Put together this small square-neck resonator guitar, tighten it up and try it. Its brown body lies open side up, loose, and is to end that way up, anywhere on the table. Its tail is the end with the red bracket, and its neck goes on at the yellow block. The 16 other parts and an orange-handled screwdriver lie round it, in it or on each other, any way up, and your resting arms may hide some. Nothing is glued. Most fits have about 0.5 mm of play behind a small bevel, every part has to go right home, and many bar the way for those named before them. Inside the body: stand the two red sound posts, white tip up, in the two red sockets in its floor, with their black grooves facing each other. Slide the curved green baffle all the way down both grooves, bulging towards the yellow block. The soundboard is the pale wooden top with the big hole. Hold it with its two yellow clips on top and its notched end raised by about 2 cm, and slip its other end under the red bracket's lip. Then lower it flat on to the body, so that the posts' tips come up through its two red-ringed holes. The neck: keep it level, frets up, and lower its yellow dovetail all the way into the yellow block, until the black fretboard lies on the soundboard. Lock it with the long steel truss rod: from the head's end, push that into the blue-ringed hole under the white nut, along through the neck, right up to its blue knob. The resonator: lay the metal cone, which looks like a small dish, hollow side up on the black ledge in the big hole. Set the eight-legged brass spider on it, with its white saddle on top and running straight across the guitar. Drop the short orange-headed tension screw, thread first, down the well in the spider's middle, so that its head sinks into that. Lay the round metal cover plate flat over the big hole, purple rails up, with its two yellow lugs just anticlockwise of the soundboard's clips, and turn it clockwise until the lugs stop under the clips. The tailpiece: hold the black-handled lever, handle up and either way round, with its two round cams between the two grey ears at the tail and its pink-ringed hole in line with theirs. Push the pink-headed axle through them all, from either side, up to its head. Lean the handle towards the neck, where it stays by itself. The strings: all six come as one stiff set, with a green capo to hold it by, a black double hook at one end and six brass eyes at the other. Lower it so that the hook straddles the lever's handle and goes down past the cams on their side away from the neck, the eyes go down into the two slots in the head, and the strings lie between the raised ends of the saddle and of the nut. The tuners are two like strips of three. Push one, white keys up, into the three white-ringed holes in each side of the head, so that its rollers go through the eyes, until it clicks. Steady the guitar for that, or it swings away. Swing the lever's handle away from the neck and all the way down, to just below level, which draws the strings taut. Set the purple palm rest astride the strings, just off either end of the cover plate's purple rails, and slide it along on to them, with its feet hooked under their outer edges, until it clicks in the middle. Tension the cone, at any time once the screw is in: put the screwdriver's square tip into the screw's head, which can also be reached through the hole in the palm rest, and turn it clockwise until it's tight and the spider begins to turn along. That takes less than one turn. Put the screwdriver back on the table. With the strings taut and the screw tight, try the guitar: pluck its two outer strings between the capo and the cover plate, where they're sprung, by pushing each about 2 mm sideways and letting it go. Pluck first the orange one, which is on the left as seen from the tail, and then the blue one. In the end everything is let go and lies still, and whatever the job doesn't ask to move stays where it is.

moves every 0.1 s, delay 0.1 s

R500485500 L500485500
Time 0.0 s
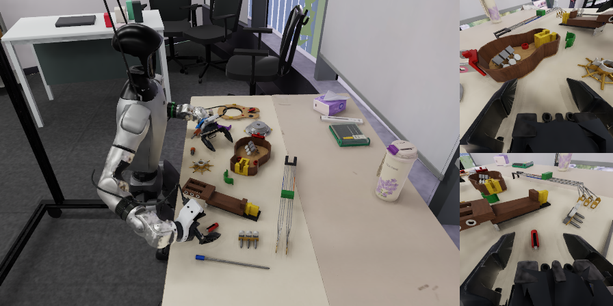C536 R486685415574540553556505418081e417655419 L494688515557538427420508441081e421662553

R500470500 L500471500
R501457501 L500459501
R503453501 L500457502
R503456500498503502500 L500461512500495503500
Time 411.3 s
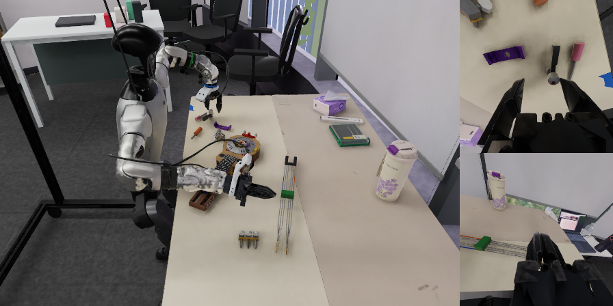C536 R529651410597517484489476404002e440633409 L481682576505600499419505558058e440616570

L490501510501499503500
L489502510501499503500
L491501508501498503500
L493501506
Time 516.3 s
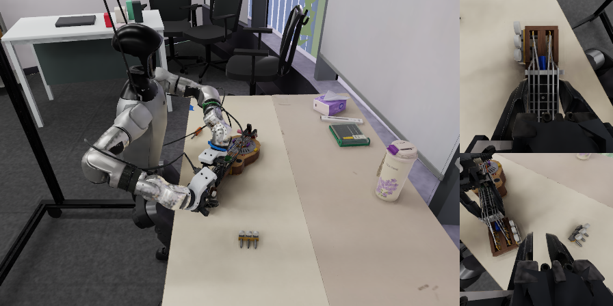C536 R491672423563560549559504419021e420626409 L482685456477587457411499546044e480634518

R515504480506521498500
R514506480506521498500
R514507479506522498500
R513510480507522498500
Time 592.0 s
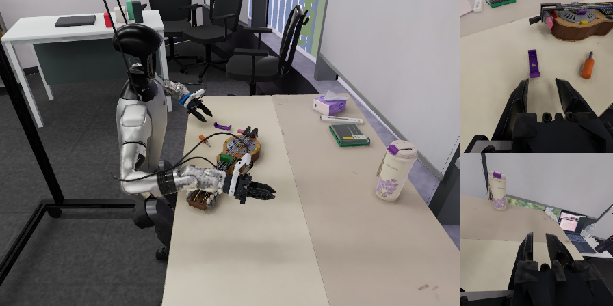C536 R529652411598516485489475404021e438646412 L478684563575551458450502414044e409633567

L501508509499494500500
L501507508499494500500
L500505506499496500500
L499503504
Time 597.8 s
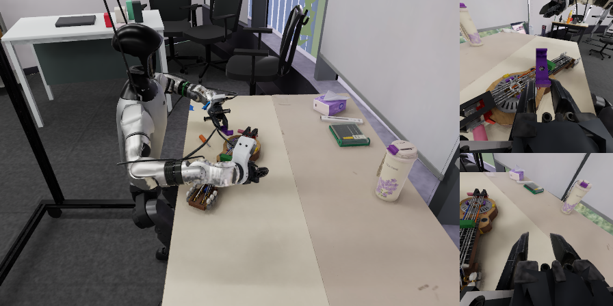C536 R521648434563542565576483438035e447633410 L494665507531525408406493466022e438645567

R489505522500487506500 L504495470498513498490
R488506525500486506500 L501497469499513499490
R486507529501485507500 L501496466500515499490
R488506526501487505500 L501495469500513498490
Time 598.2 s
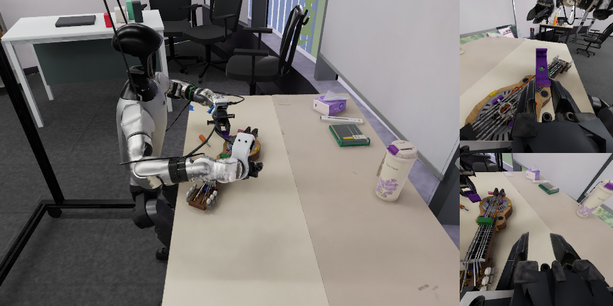C536 R517649443547546575587488453035e449633411 L495662495515522404401495483022e446648563

R487507528500486506500 L500499484501507499490
R485507533500484506500 L500500496
R486506529500486505500 L501497498
R484508529500486505500 L502496498
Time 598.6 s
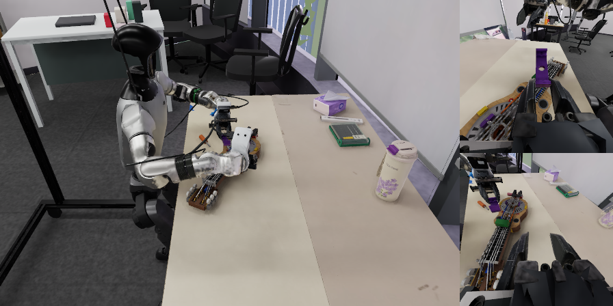C536 R512651453530548582595494468035e452634413 L495663492510523403401495489022e450650561

R483507532499485505500 L502496498
R484506531500486504500 L502495498
R482506531499486504500 L501496498
R481506530499486504500 L500497499
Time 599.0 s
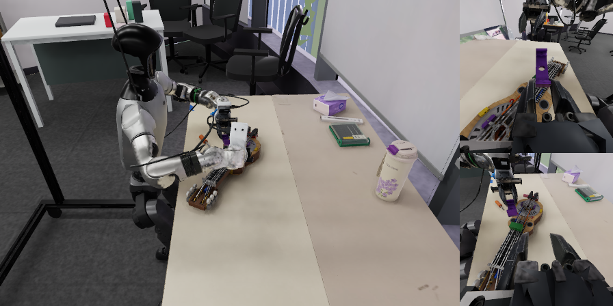C536 R507654463515550586599498484035e455636414 L495663492510523403401496489022e451649561

R481505531499486504500
R488504520499491503500
R490504516499492502500
R490503515499493501500
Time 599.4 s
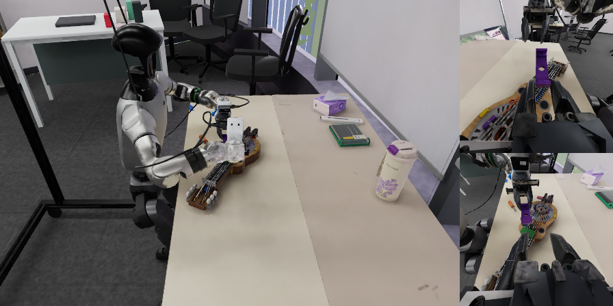C536 R502655471502551586600502497035e458637416 L495663492510523403401496489022e451649561

R489502516499493501500
R491502514499494501500
R493501511500495501500
R494501510500495501500
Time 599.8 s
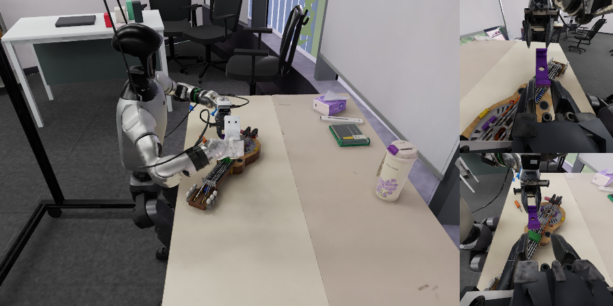C536 R499656475495552586600503504035e459637417 L495662491509523403401496490022e451649561

R495500509500496501500
R495500509500496500500
R495501508500496500500
R496500507500497500500
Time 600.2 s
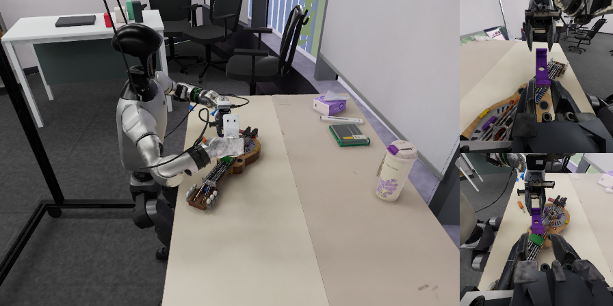C536 R497656478491552585600504508035e460638418 L495662491509523403401496490022e451649561

R498500505
R499499503
R500499503
R500499503
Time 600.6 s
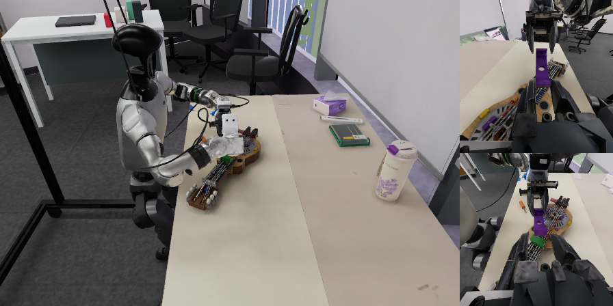C536 R496657479490552585599504509035e461638418 L495662492509523403401496489022e451649561

R500499502
hold
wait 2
R499504507
R498507513
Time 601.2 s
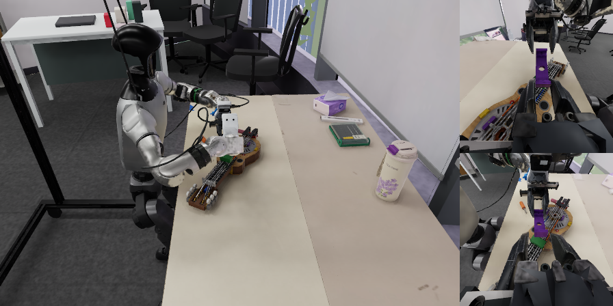C536 R496657479489552585599504510035e461639419 L495662492509523403401496489022e451649561

R498509515
R498508512
R499505508
R499504507
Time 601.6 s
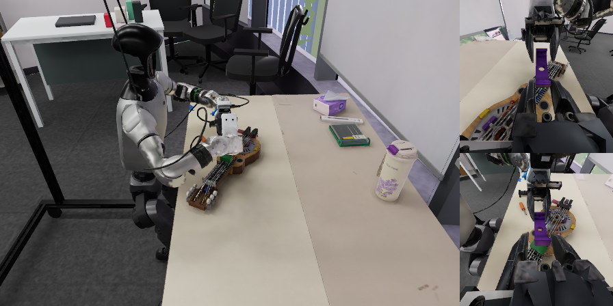C536 R495659484489552585599504510035e462640420 L495662492509523403401496489022e451649561

R499504507
R499505507
R499505507
R499505507
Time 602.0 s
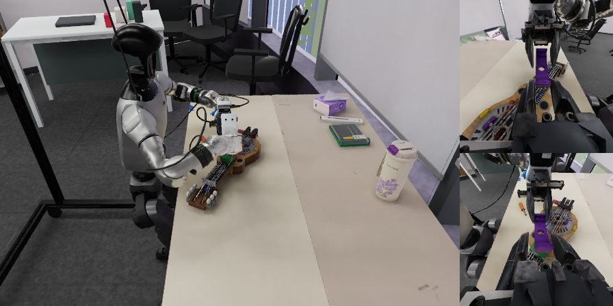C536 R495661486489552585599504510035e463641421 L495662492509523403401496489022e451649561

R499503505
R499501503
hold
hold
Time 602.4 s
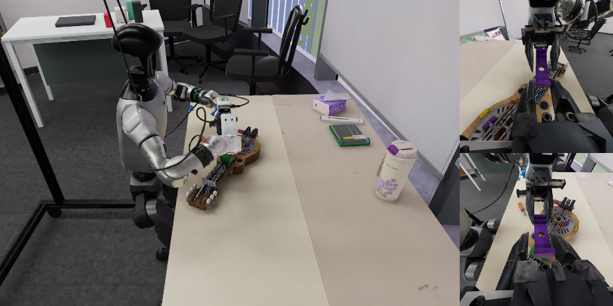C536 R495661488489552585599504510035e463642422 L495662492509523403401496489022e451649561

hold
hold
R500500500499499500474
R500500500499499500474
R500501500500500500484
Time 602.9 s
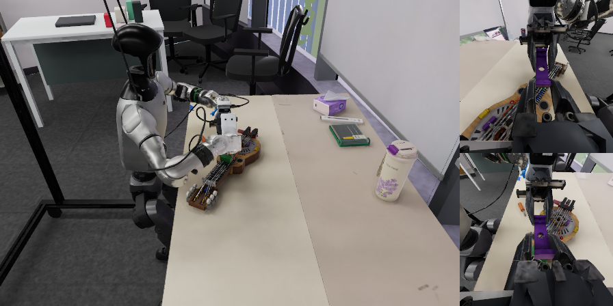C536 R495661488490552585599503510022e463642422 L495662491509523403401496490022e451649561

R499501500500500501488
R499501500500500501488
R499501499500500501488
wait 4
L501500500500500500514
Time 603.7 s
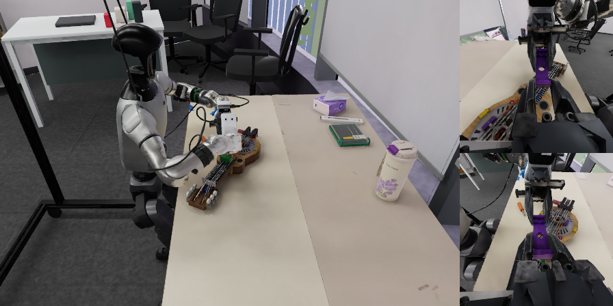C536 R495661488490552585599503510022e463642422 L495662492509523403401496490022e451649561

L501500500500500500512
L501500500500500500509
R503498501
R502498501
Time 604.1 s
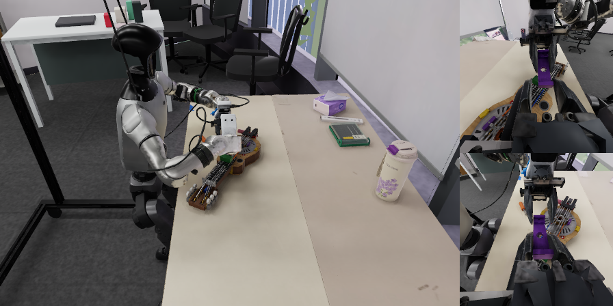C536 R495662487489552584599505510022e463642422 L495662492509523403401496490033e451649561

R502498501
R501498501
hold
hold
hold
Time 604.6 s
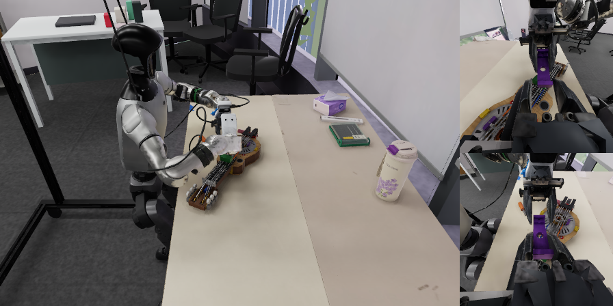C536 R495662488489552584599504510022e463642422 L495662492509523403401496490033e451649561

L499498509
L498497517
L498495522
L499496514
L499496512
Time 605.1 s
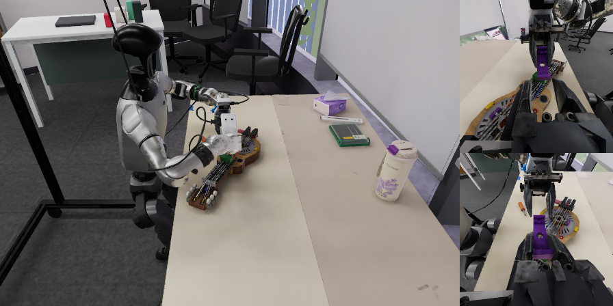C536 R495662488489552584599504510022e463642422 L495661497509524403401497490033e449647563

L499497511
L499497512
L499497510
L499498510
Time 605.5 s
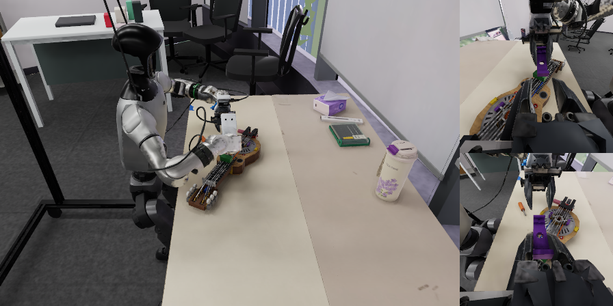C536 R495662488489552584599504510022e463642422 L495660500509523403401497490033e448646564

L499498510
L499498510
L499499508
L500499505
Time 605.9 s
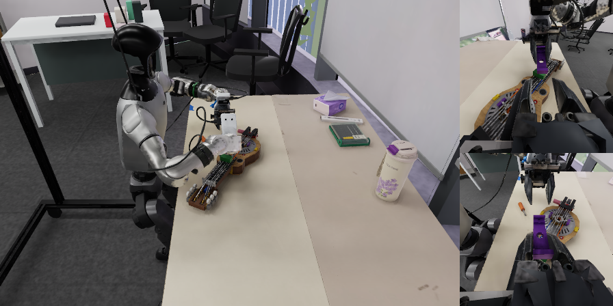C536 R495662488489552584599504510022e463642422 L494660503509523403401497490033e447645565

L500500503
L500500503
L500500502
L500501502
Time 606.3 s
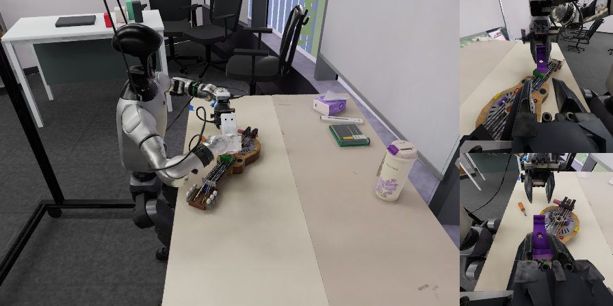C536 R495662488489552584599504510022e463642422 L494659503509523403401497490033e446645565

hold
hold
hold
hold
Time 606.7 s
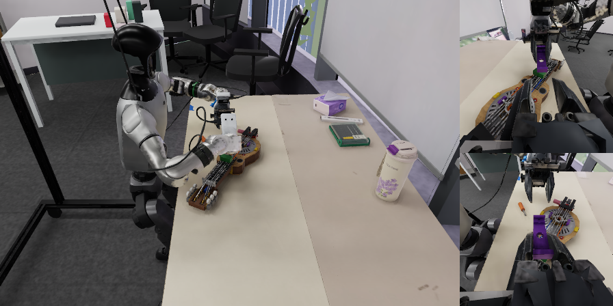C536 R495662488489552584599504510022e464642422 L494660503509523403401496490033e446645565

R502495500503502506490 L501496499495498505500
R503489500506504512490 L503492498489497510500
R506483500509506517490 L504489497485496514500
R506481501510506518490 L505488496484496514500
R508480502511507518490 L505487496484496514500
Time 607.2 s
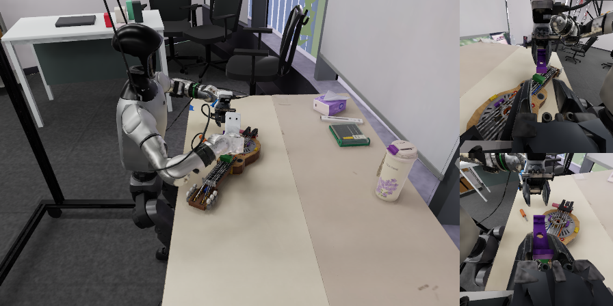C536 R497657488487543589598519505022e465642423 L495656503511510401402482487033e446647564

R508479502512508518490 L505487496483495514500
R509478502512508518490 L505487496483495514500
R509478502512508517490 L505486496483496513500
R510478502512508517490 L505486495483496513500
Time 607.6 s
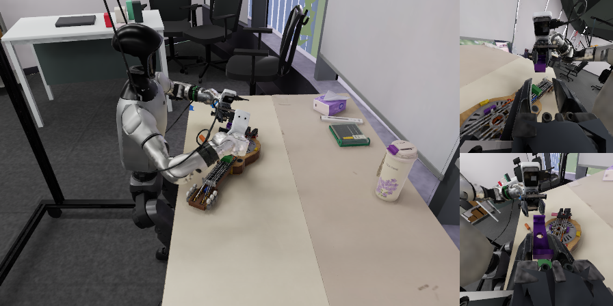C536 R500650489488528595592538500022e466642425 L497651501517492402407465487033e446650563

R509478502512508517490 L505487496483496513500
R509478502512508518490 L505487496483496513500
R508478502511507518490 L504486495483497513500
R506479501511506518490 L503486494483497513500
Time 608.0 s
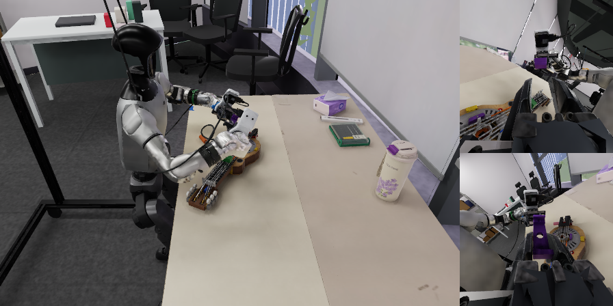C536 R503643490493513599582557498022e467643426 L500647501526476406415449490033e445653561

R505480500511505518490 L503486494483497513500
R503487500507503512490 L502487495485498512500
R501494500504501507490 L501489495487499511500
R500498500 L500491495489499510500
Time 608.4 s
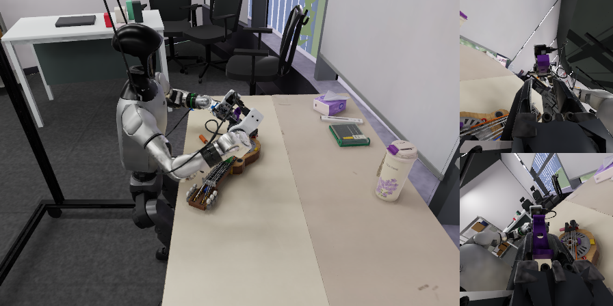C536 R505639490497504600573569499022e468643427 L502643500535464413424435496033e443656559

L499494495493500506500
L497496496497501502500
L497499496
L497499496
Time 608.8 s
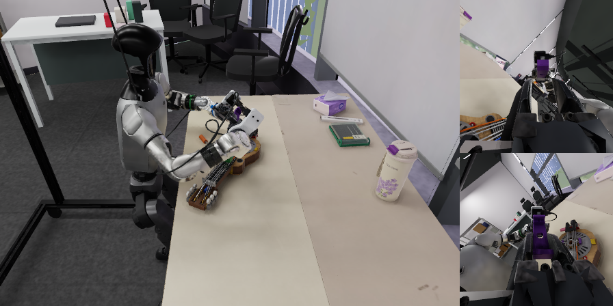C536 R505639490497503600572569500022e468643427 L502642500538461416427432499033e443657558

L497500496
L497500496
L497500497
L498500497
L498500498
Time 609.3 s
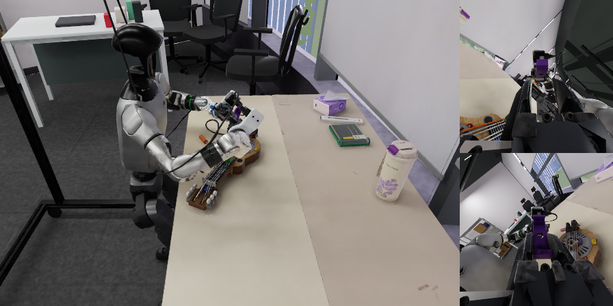C536 R505639490497503600572569500022e468643427 L502641499537461416427432500033e443657558

hold
hold
hold
hold
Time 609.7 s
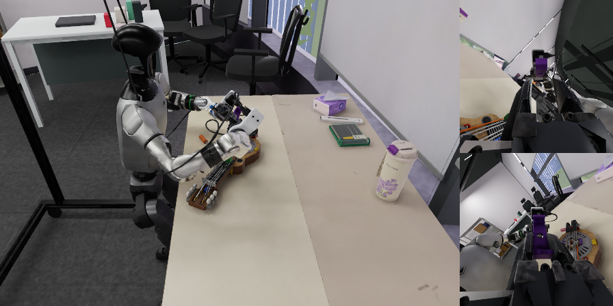C536 R505638490497503600572569500022e468643427 L502641499537461416427432500033e443657557

L503498494
L505495488500499501500
L506493485
L504493487
L503495492
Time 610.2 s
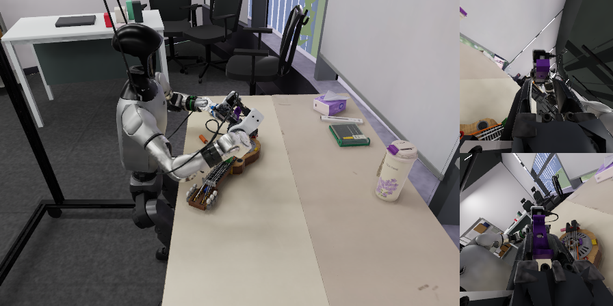C536 R505638490497503600572569500022e468643427 L503640494538462416428431499033e445658556

L503495494
L504495494e503506492
L504494493e504507490
L504495493
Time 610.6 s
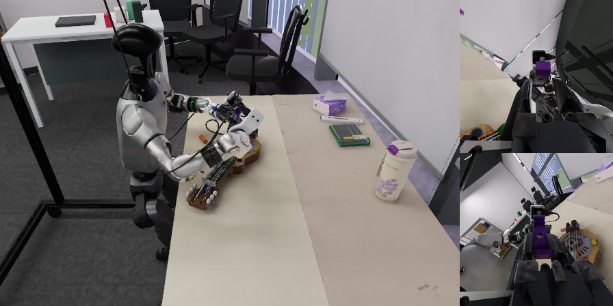C536 R505638490497503600572569500022e468643427 L504638492538460416428430501033e446659554

L505496495
L503497497
L502499499
hold
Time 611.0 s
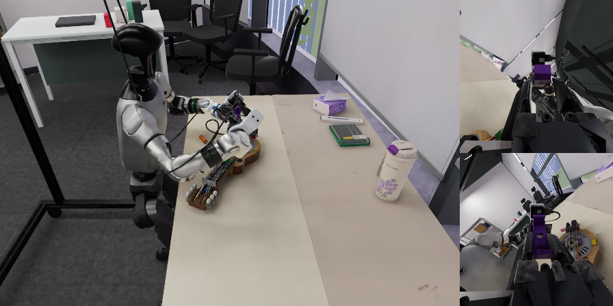C536 R505638490497503600572569500022e468643427 L505638490538461416428431500033e447660552

hold
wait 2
L501499500500499500475
L501499500500499500475
L500499500500500500486
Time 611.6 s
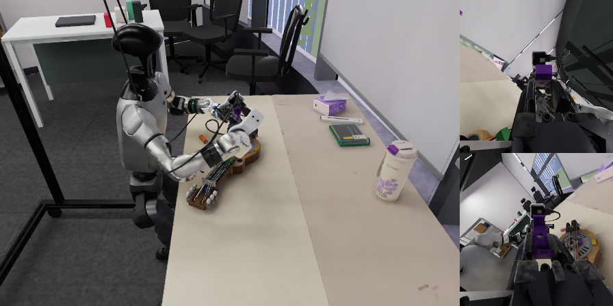C536 R505638490497503600572569500022e468643427 L505638490538461416428431499022e448660552

L500499500500500500487
L500499500500500500487
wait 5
R500500500500500500514
R500500500500500500513
R500500500500500500510
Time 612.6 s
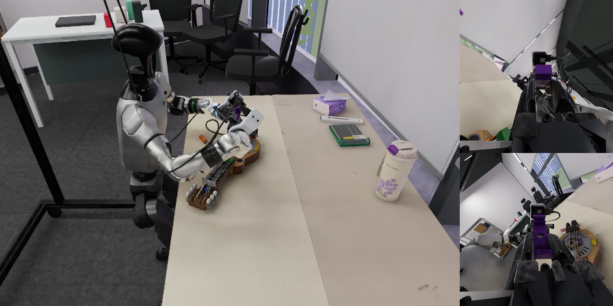C536 R505638490497503600572569500033e468643427 L505638490539462416428431499022e448660552

hold
hold
hold
hold
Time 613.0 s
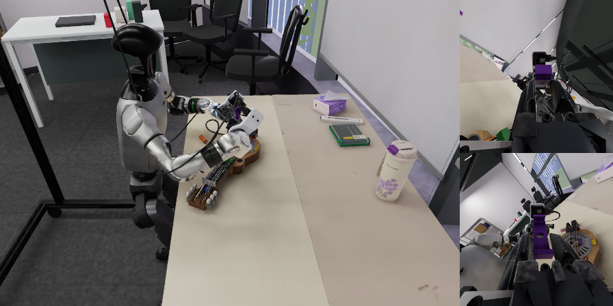C536 R505638490497503600572569500033e468643427 L505638490538461416428431499022e448660552

hold
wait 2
R500500486499500500525
R500500472499500499525
R500504467494502498514
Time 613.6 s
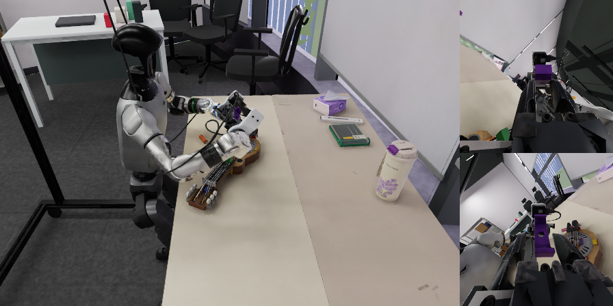C536 R504637486496503600573569501056e467642425 L505638490538461416428431499022e448660552

R498509471490503497500
R494515479484503496500
R491520484480503495500
R490526489478503495500
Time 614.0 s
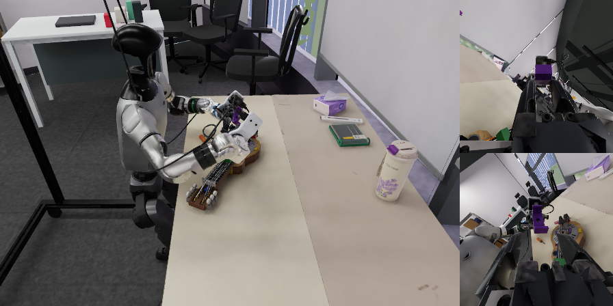C536 R502640478499518598576564489057e463638420 L505638490538461416428431499022e448660552

R489530490477503495500 Le499504495
R490533491477503495500 L503499498504498493490e504502495
R490534490477503494500 L506498495508497486490
R490535489477502494500 L508497494512496482490
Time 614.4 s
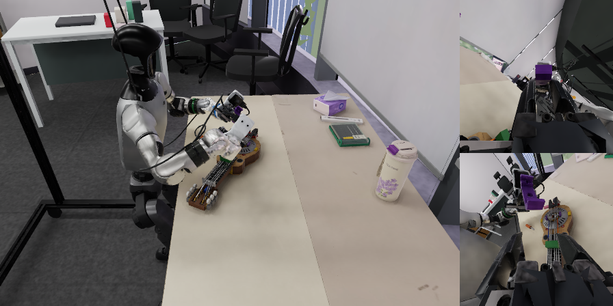C536 R498650475503543590579554472057e459636417 L506637490536461415423436496022e449661551

R490535487477502494500 L507497493512497481490
R490534485477502493500 L506498493513497481490
R489534484477501493500 L505498493513498481490
R489532483477500492500 L504498493513498481490
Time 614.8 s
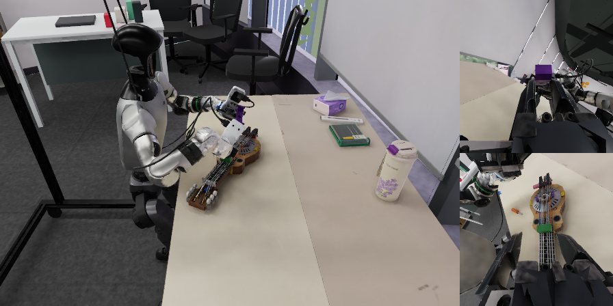C536 R494661472508564577583538460057e456635415 L507635487531467411411456486022e453658551

R489532482477500492500 L503499492513498480490
R489531482477500491500 L502499492513499480490
R489531483478499489500 L501500493513499480490
R490529486480498487500 L501500493513499480490
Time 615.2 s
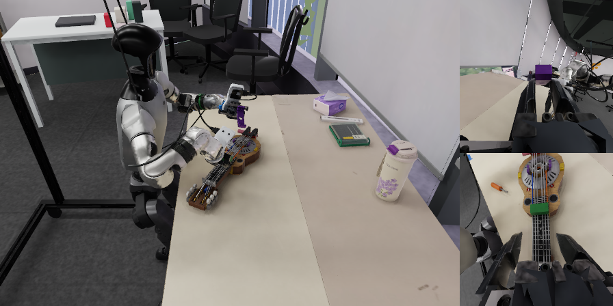C536 R489670468514580558587518455057e453635413 L508635485524474406404480481022e457656551

R491528488481497486500 L500501493513500480490
R496518492487498490500 L500501493513500481490
R499510494493500495500 L499502494513500481490
R501505496 L499503494513500481490
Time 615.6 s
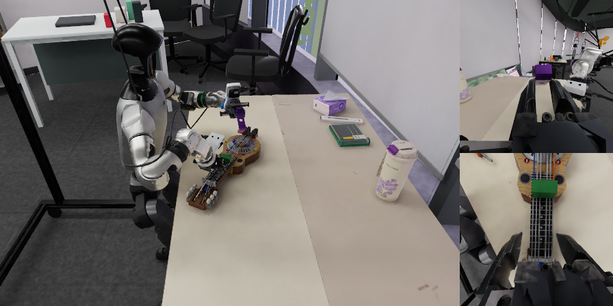C536 R486677466522586547590501457057e451636413 L507636483519484403402505480022e459653551

R501504496 L499503494514501480490
R501504496 L499504494514501480490
R501504496 L499505495514501481490
R502503497 L498506496514502481490
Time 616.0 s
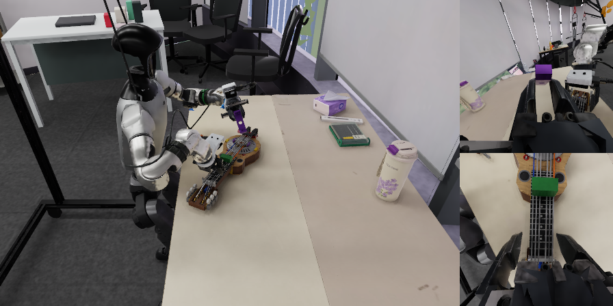C536 R486677465522586546590500456057e451636412 L506637481515496401406530485022e462651552

R501502498e499494498 L498506497514502481490
Re499494498 L498507497514502481490
L498508497514502481490
L498508497514503481490
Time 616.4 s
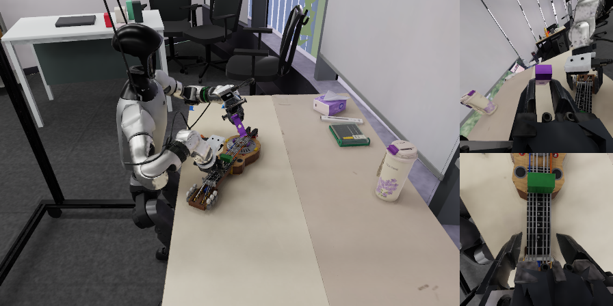C536 R487678465523586545590499456057e451635412 L505640480513510401414551494022e463648552

L498508498515503481490
L498509499515503481490
L498510500515503481490
L498510501515504481490
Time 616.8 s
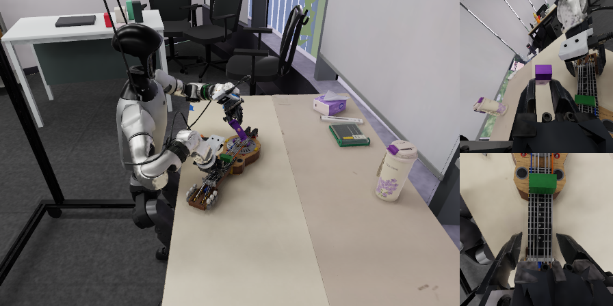C536 R487678465522586545590500456057e451635412 L504644480513525404426567508022e464645553

L499510502515504482490
L500511503515504482490
L500511503515504482490
L501511504515504482490
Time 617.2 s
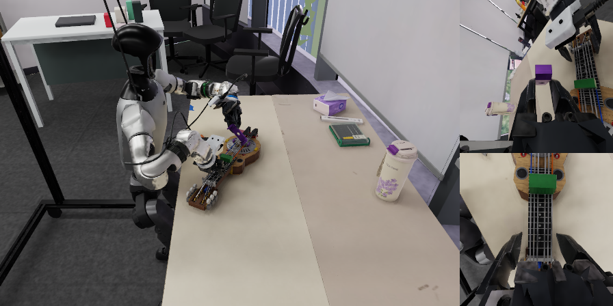C536 R487678465523586545590500456057e451635412 L504649481515540410442578525022e465643554

L501511505515504482490
L501512506515504482490
L501512506516504482490
L502511507516505482490
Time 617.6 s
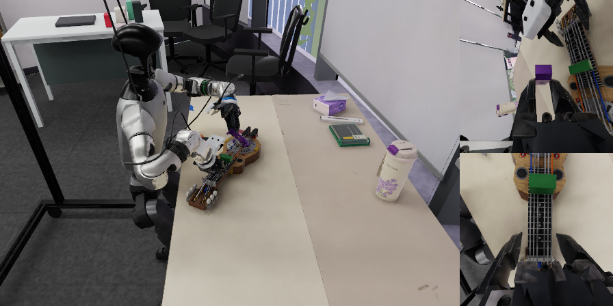C536 R487678465523586545590500455057e451635412 L504654483520553417460581542022e465641555

L502511508516505483490
L503512510515505483490
L503511510515505483490
L504510510516505483490
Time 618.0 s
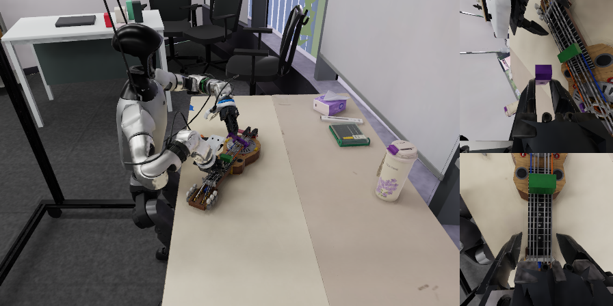C536 R487678465523586545590500455057e451635412 L504659487526563427478577559022e465639557

L504509510516505483490
L504510512516505483490
L504510513516505483490
Re500495499 L504509513516506483490
